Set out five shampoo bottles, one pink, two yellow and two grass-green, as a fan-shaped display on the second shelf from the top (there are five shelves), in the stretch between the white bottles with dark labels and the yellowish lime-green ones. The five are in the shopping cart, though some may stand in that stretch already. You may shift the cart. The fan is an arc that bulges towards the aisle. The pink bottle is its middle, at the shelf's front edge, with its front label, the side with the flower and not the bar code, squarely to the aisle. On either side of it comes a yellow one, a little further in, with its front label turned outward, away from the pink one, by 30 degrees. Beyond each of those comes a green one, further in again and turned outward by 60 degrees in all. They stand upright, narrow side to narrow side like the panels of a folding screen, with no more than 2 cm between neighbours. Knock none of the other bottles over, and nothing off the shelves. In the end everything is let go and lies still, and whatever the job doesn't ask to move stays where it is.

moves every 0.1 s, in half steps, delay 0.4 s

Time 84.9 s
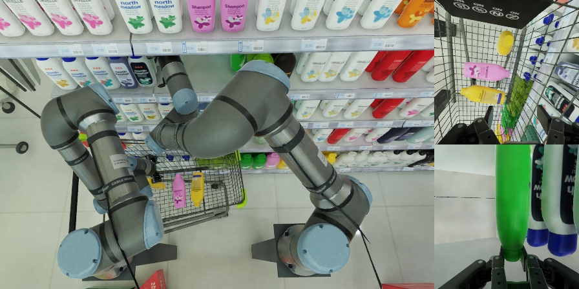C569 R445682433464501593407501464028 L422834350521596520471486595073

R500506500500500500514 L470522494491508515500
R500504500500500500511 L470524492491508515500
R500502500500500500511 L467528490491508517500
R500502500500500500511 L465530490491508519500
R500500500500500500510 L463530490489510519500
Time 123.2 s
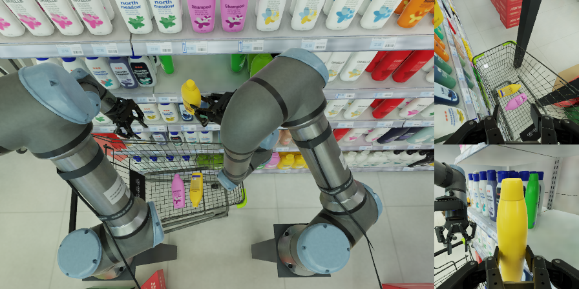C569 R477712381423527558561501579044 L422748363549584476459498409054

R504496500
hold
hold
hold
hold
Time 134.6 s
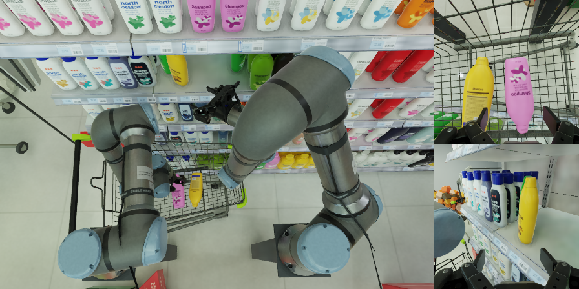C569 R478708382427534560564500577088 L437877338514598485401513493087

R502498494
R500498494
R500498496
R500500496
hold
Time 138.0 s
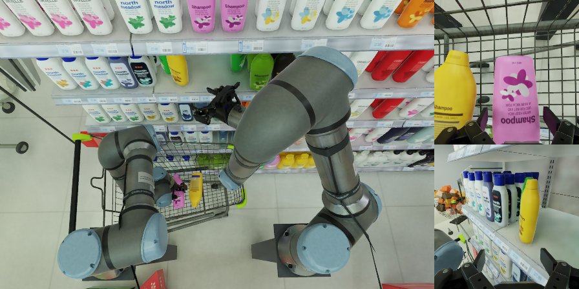C569 R479706380428535560564500577088 L436904334518598488402516487087

L500504498500500500460
hold
L502500498500500500460
L500498498500500500460
L500498498500500500460
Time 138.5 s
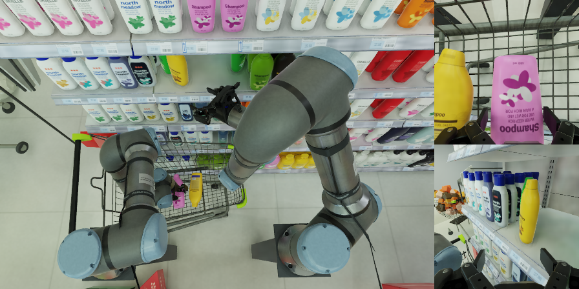C569 R479706380428535560564500577088 L437907333519598489402517487082

hold
hold
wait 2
L502488500
L504476500
L506464502
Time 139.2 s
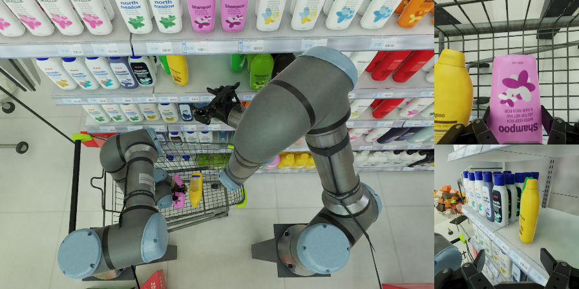C569 R479706380428535560564500577088 L437907333519598489402517487076

L506456504
L506454502
L506452502
L508450503
L508450503
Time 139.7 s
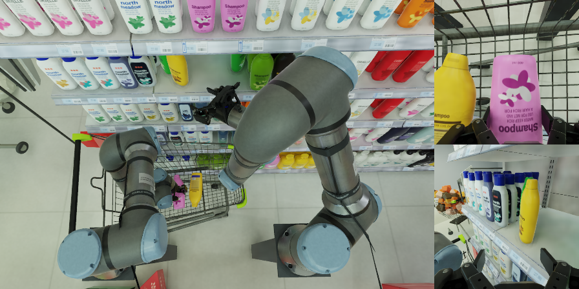C569 R479706380428535560564500577088 L437905332519598488402517487076

L508450503
L508450503
L508450503
L508450503
L510450501
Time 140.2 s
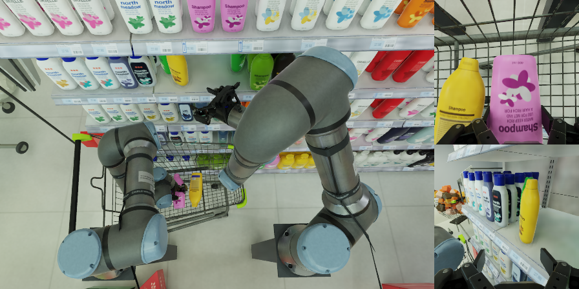C569 R479706380428535560564500577088 L439898332519598488402517487076

L508456501
L506468502
L504478504
L502488504
L502494504
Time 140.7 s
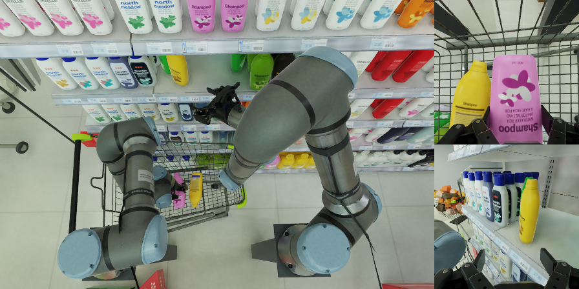C569 R479706380428535560564500577088 L440891332519598488402517487076

L500496504
L500498504
L500498504
L500498504
hold
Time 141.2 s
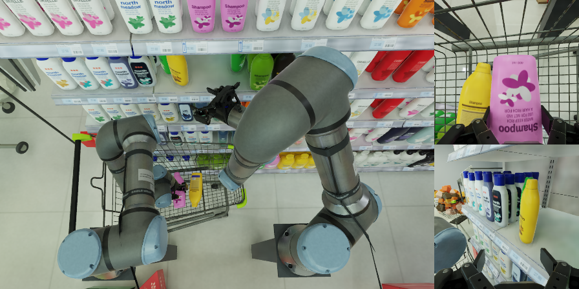C569 R479706380428535560564500577088 L440887331519598488402517487076

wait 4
R514488497498506500500
R551460489496516498500
R606428475492532495500
R663402457490544493500
R709396438489554491500
R725408429491554491500
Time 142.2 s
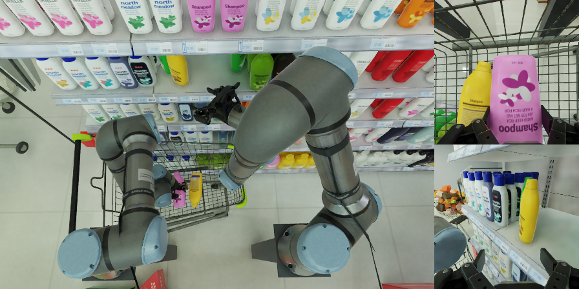C569 R479706380428535560564500577088 L440887332518598489402517487076

R697434435493546491500
R642460451496532494500
R586480468498520496500
R545490483498510498500
R523496491
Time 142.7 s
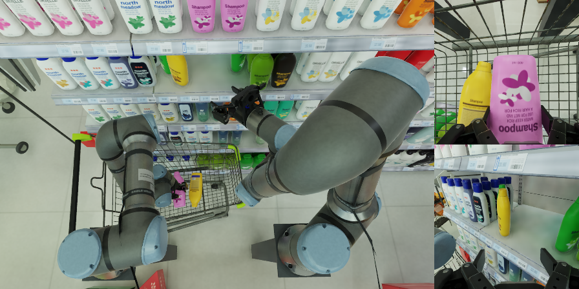C569 R506692373446541574581501559088 L440887332519598489402517487076

R510498497
R506498498
hold
hold
hold
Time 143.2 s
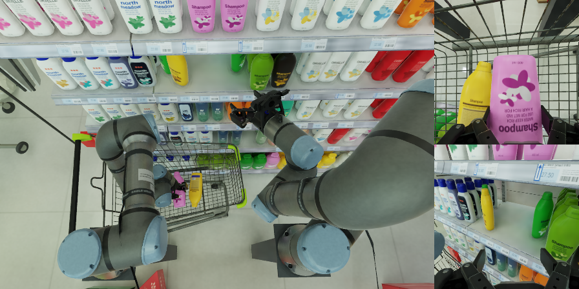C569 R516689369453542577585500552088 L440887332519598489402517487076

L500488504
L501450516502500502490
L500396530506500502490
L501334546512502503490
L505284550514502503490
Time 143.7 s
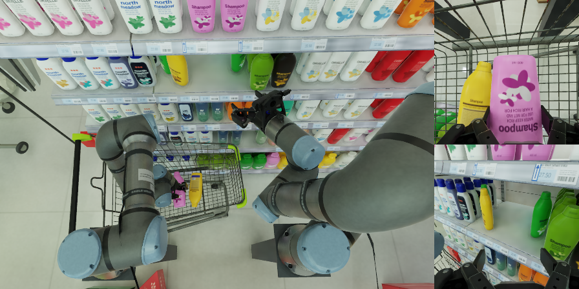C569 R517689369453543577586500552088 L440887332519598489402517487076

L509250543516502503490
L508300531514502503490
L511300519514502503490
L511322509512502503490
L510350503510500503490
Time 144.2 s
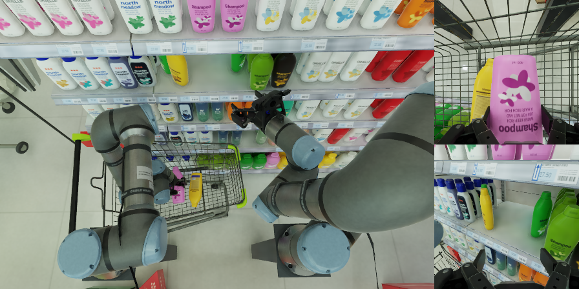C569 R517689369453543577586500552088 L441870336518598492402516488076

L506392500508500503490
L504434500
L502464502
L502482502
L500490504
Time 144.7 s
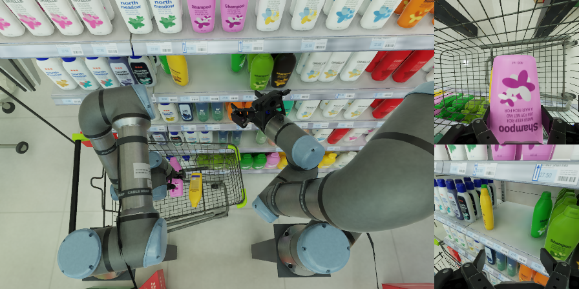C569 R517689369453543577586500552088 L442841339516599498402516490076

L500494504
L500496504
hold
hold
hold
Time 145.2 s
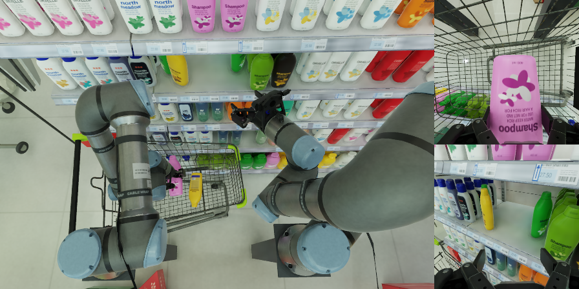C569 R517689369453543577586500552088 L443835339516599499402515490076

L502494504502500500490
L509474521510502501490
L519444541522504503490
L534404566538504504490
L549364583552506503490
L564326594562508502490
L578294593570508501490
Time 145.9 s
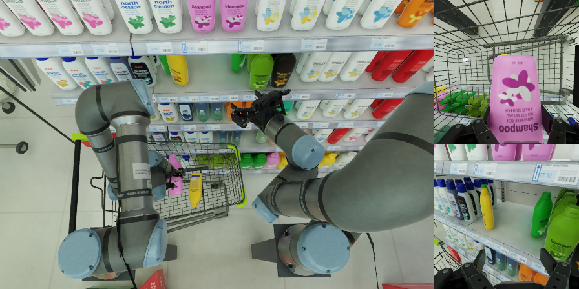C569 R517689369453543577586500552088 L443833340515599501402515490076

L589274586574510497490
L594266570573510495490
L591274552567508492490
L580300533557508492490
L561346520543506493490
